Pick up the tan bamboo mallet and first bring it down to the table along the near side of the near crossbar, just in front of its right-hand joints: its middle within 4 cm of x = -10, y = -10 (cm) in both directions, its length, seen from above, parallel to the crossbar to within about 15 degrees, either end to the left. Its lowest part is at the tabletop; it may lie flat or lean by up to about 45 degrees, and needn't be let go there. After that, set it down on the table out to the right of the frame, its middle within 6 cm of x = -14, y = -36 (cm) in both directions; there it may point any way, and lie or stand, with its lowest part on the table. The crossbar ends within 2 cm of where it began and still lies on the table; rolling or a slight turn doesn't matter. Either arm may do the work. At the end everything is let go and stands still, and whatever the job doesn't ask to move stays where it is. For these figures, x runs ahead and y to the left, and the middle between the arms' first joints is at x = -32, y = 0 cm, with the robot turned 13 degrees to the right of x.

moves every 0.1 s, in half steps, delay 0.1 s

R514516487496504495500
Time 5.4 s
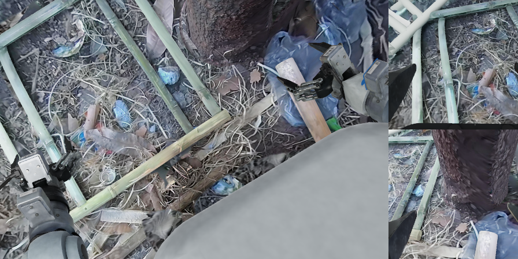C578 R548742340440557557569500572102e644651240 L421745297469558576592498539101e470688155

R527532476489510492500
R535544465483514489500
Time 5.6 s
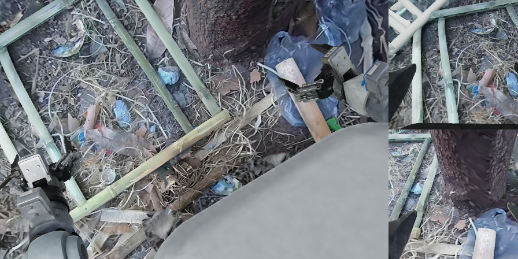C578 R550744339443559557571500571102e644651239 L421745297469558576592498539101e470688155

R536546463483514489500
R533542465487512491500
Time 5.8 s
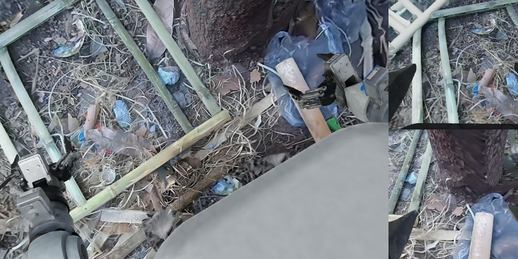C578 R554748336448565556574501567102e643650237 L421745297469558576592498539101e470688155

R533544465485512490500
R536550463483514489500
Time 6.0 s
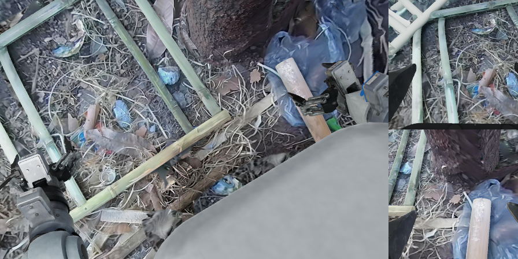C578 R558753333453569555577501564102e643650235 L421745297469558576592498539101e470688155

R531542469487512491500
R531546469485512490500
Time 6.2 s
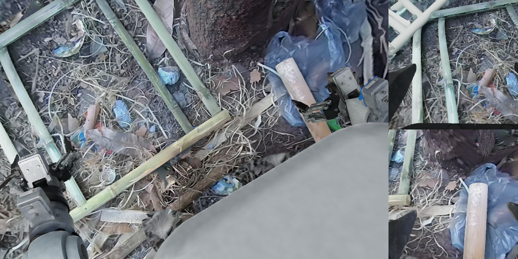C578 R561757329459574553580502560102e642650233 L421745297469558576592498539101e470688155

R536552467483514489500
R531546473487512491500
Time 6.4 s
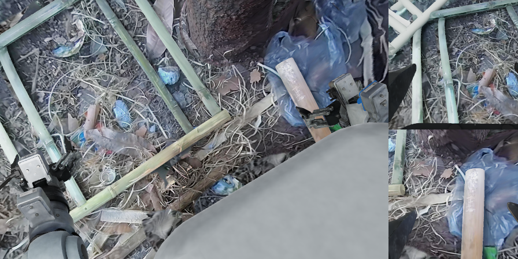C578 R565762326464578551583501556102e641651232 L421745297469558576592498539101e470688155

R529550477485512490500
R528552479485512490500
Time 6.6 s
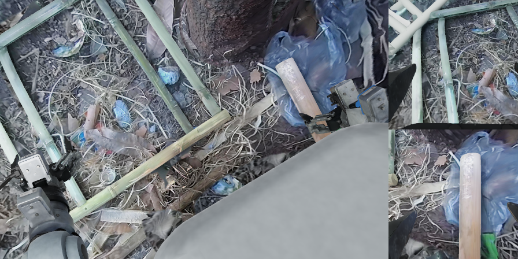C578 R568767323469582548585501553102e640653231 L421745297469558576592498539101e470688155

R521546482489512492500
R514532487492508493500
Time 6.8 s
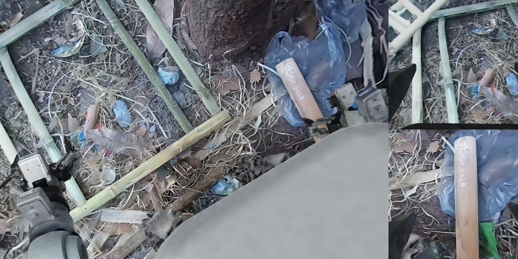C578 R570772321474586545587500549102e639655231 L421745297469558576592498539101e470688155

R508528493493506496500e501512519
R507528499493506496500e502512526
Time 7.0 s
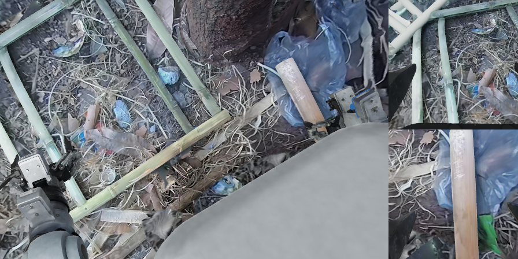C578 R572775320477587543589500546102e638657231 L421745297469558576592498539101e470688155

R506526501494504494500
R502520501496504495500
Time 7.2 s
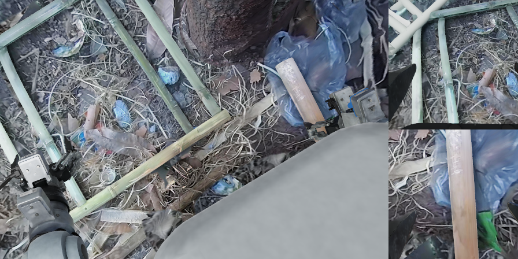C578 R573778320480589541589500545102e638659234 L421745297469558576592498539101e470688155

R502518501496504498500
R501516498496504498500e507504524
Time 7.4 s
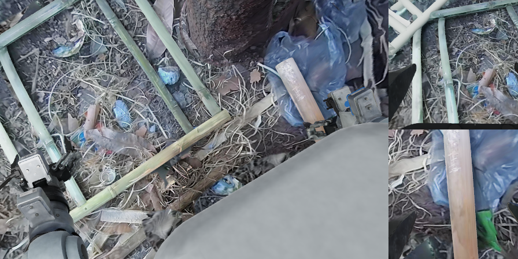C578 R573780320481589541590499544102e637660234 L421745297469558576592498539101e470688155

R504516497496504498500e510500531
R503516499496500498500
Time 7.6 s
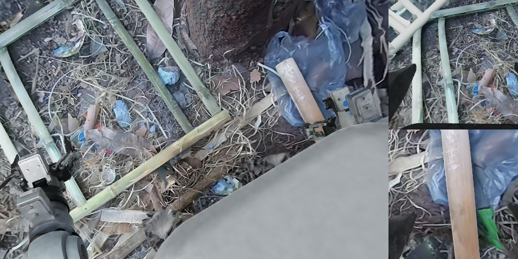C578 R573781320483590540591499542102e638661236 L421745297469558576592498539101e470688155

R503516499497502496500
R502508501
